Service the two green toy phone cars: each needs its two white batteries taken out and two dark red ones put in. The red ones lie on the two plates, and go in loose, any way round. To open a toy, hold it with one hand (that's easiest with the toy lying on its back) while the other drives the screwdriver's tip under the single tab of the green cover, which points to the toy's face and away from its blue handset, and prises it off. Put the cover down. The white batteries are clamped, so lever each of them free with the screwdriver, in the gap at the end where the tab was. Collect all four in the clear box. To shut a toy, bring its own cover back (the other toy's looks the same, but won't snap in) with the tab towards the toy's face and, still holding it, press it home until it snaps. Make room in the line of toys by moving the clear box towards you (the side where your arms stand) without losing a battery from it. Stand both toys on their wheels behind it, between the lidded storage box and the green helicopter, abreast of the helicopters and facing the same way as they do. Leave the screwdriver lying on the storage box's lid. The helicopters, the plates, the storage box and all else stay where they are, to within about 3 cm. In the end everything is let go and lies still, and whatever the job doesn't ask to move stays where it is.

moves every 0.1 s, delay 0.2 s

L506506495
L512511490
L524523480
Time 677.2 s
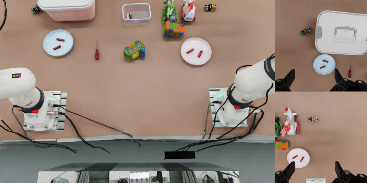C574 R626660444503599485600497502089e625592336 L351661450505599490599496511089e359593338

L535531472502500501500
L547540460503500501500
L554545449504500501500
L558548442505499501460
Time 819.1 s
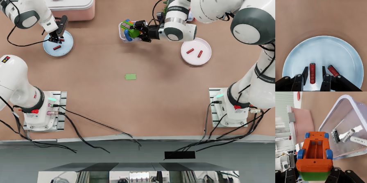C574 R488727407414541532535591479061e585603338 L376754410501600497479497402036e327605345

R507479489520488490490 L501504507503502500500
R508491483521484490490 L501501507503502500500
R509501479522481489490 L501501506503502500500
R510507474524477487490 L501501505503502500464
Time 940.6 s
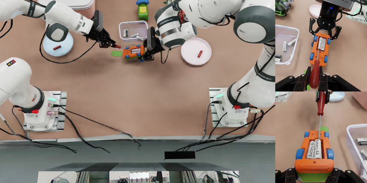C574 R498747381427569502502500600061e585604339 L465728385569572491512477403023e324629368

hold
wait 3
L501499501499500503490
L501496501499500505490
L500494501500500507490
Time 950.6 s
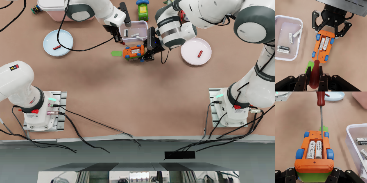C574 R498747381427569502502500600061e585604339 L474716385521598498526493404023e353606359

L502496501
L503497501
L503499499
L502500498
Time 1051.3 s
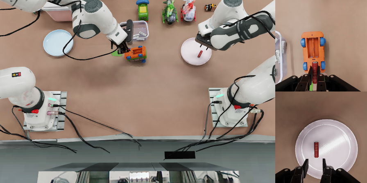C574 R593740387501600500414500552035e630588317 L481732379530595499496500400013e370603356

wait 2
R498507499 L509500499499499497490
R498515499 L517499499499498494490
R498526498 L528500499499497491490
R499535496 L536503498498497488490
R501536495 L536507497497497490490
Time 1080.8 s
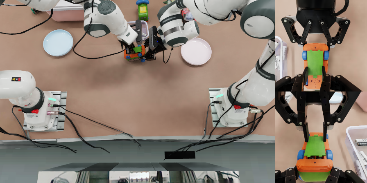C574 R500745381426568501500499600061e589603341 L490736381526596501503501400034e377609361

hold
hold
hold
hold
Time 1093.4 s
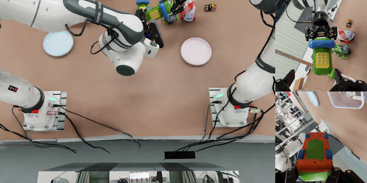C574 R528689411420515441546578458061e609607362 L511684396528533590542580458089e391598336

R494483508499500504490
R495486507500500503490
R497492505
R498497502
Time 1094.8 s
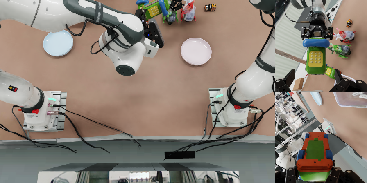C574 R526685413420512441543579457061e609608362 L511684396528533590542580458089e391598336

L510514530497505502500
L512516531496504502500
L514519529495503502500
L515520525495502502500
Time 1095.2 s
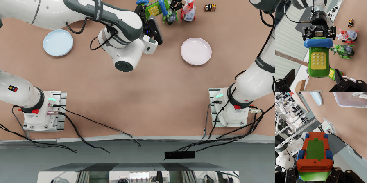C574 R526685413420512441543579457061e609608362 L511684402530531590540582459089e391598337

L517520523495502502500
L516518519496502502500
L515516517496502502500
L513513511496502502500
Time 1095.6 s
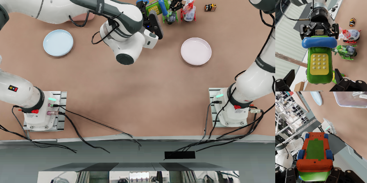C574 R526685413420512441543579457061e609608362 L512687410530532590540581458089e392601342

L511511506497502502500
L510509503497502502500
L509508502497502502500
L509507502497502502460
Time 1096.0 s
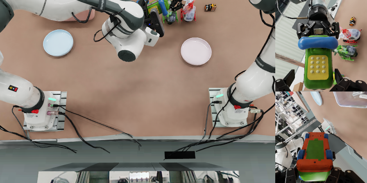C574 R526685413420512441543579457061e609608362 L514689413530533590540581457089e393603345

L508508502497502502460
L507507502498502501460
L504506503498501501460
R500501498 L502502503499500500460
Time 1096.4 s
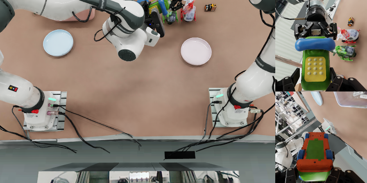C574 R526685413420512441543580457061e609608362 L515690412531534589538581455066e393604346

R499501496 L501502502499500500460
R498501496 L501502501499500500460
R498501495
R498501495
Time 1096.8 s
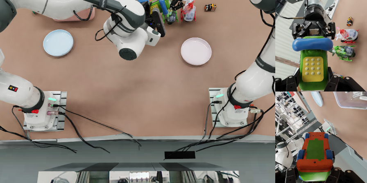C574 R527685414419512442542580457061e609608362 L516691413531535588538581455061e394605347

R498501495
R498500495
R498500495500499500528
R498500495500499500528
R498500496500499500528
R498500497500499500521
R502502501500500499509 L499496499
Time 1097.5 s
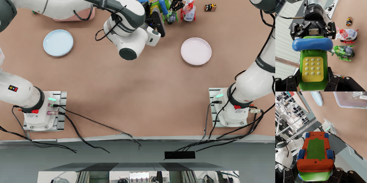C574 R526685413420511442543580457074e609608362 L516691413531536588538580454061e394605348

R506502504 L499494497
R507502505 L499493496
R506502505 L498493497
R505502504 L497494499
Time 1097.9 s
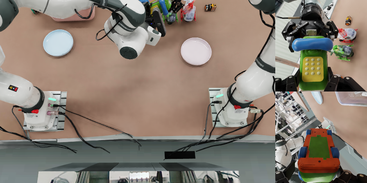C574 R525685412420511440543580458089e608608362 L516693414531537587538580453061e394606349

R503502502 L495495500
L495495501
L495495501
R507500504 L496496500
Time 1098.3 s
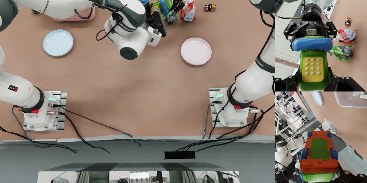C574 R526685413420512442543580457089e609608362 L517692413532537587538580453061e394606349

R514499509 L496498499
R527497519 L496500499
R538494527 L496502499
R546493528 L497502500
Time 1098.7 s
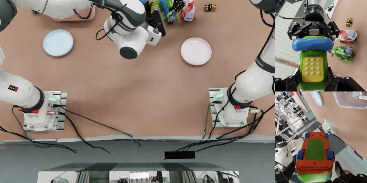C574 R528685414419512442543579457089e610608362 L517691413532536588538580454061e394605348

R548494527 L498501500
R549496517 L490502504499497498490
R549496507 L482503507497495497490
R551496499 L464507514493491494490
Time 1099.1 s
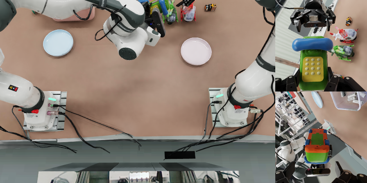C574 R542681421418512443542580456089e614608364 L516691413532536588537581454061e393605348

R554494494 L450511518489487493490
R549493493 L436518524483482489490
R544492492502498501500 L428523528478478487490
R532493493503498501500 L429529531475475484490
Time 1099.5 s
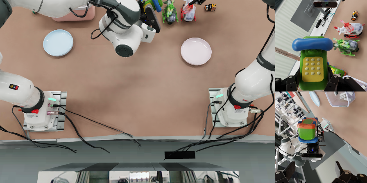C574 R557680421419511442543578455089e618608364 L505694418525539589545576454061e390603347

R522495492503498501500 L433533533474473482490
R512497493502498501500 L446537534473472481490
R505499494 L457541534473472480490
R502500494 L474546534472472480490e490523539
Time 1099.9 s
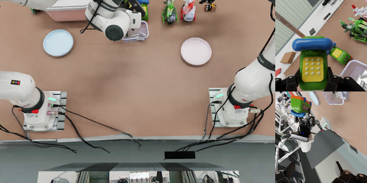C574 R568678420419512443543578455089e622607364 L482702430508556583567558454061e382600346

R501501495 L488552536471472479490e494534551
R501501495 L505556537471472479490
R501501495 L516560538472473478490
R501501496 L528562536473475479490
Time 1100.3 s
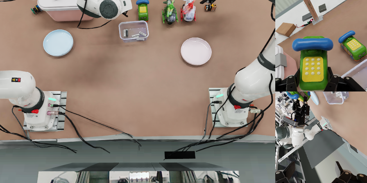C574 R568678420419511442543578455089e622607364 L466712440496573568588536467061e377603352

R500500497 L536563535474476481490
L540558529477480484490
L542552525480483487490
L539542517485488490490
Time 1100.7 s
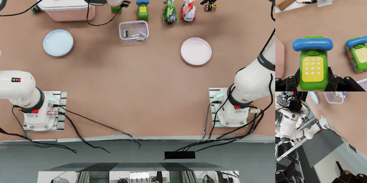C574 R569678419420511441543579457089e622607364 L467725450496587549598513486061e377615367

L533533512488491493490
L524523507491494496490
L517516504493496498490
L512512502495498498490
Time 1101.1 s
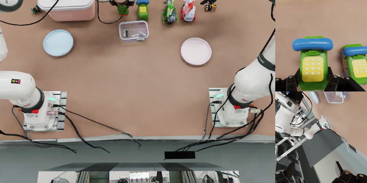C574 R569678419420512441543579457089e622607363 L475735456499592538600503497061e380627376

L510511500495499499490
L508512499495499499490
L508512499495500499490
L508512500496500499490
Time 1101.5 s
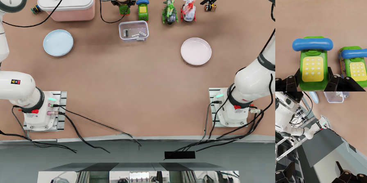C574 R569678419420511441543579457089e622607363 L477736457499593537600502500061e382630377

L506510501
L504506501
L502502501
L500498501
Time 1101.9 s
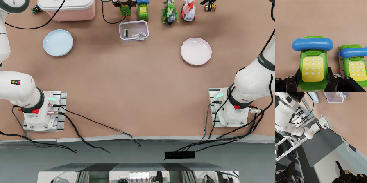C574 R569678419420511441543579457089e622607363 L478739456499594534600501500061e383632378

L499496500
L499496499
L498496498
L498497498
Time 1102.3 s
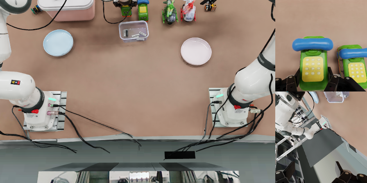C574 R569678419420511441543579457089e622607363 L479739457500594533600500500061e383634378

L498497498
L498497499
L498497499
L498497499
L498498498
L498499498
L498500497
L498501497
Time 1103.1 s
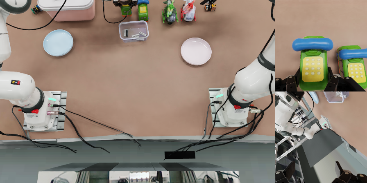C574 R569678419420512441543579457089e622607363 L479738457499594534600501500061e383633378

L498501498
L498501499
hold
hold
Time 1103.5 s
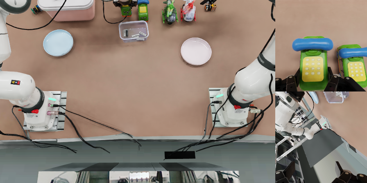C574 R569678419420512441543579457089e622607363 L479739456499594534600501500061e383633378

hold
hold
hold
hold
hold
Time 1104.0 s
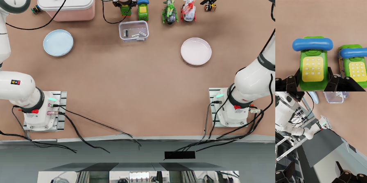C574 R569678419420512441543579457089e622607363 L478739457499594533600501500061e383633378

hold
L502509499
L503518498499500501490
L504524498
L505529499499499502490
L507528501
L509526503
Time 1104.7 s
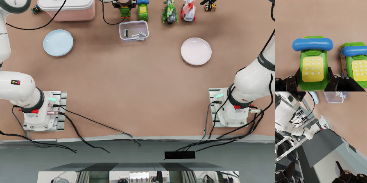C574 R569678419420512441543579457089e622607363 L477741455498594533600503500061e383633378

L509519506
L510513508
L510510510
L510508510
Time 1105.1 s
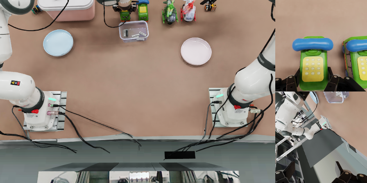C574 R569678419420512441543579457089e622607363 L477746453496595531600504500061e385635379

L510508510502500498521
L510508510501500499522
L510508509501500499521
L508507508501500499514
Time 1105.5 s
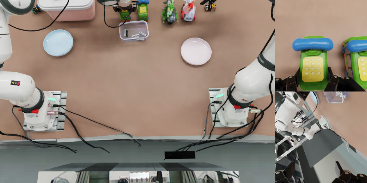C574 R569678419420512441543579457089e622607363 L477747454496595531600504500065e385636379

L504506505
L501503502
hold
L498497500
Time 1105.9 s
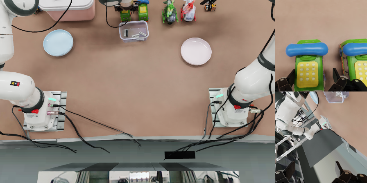C574 R569678419420512441543579457089e622607363 L480749456497595532600503500082e386639380

L498497499
L498497499
L498497498
L498497498
L499490495
L499482493
L499467488
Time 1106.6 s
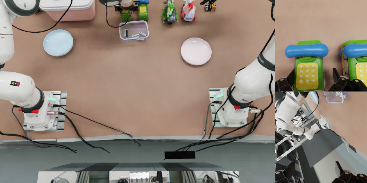C574 R569678419420512441543579457089e622607363 L480749456497595532600503500082e387639380

L496455483
L493445478
L489441474
L487441474498499502500
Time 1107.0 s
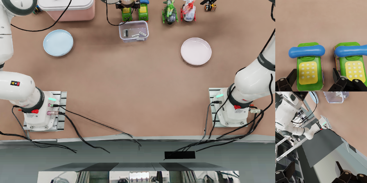C574 R569678419420512441543579457089e622607363 L483741456499594534600501500082e386636378

L486443475498500503500e488455475
L486451478497500503500e490461476
L486459481497501503500
L487470484497501503500
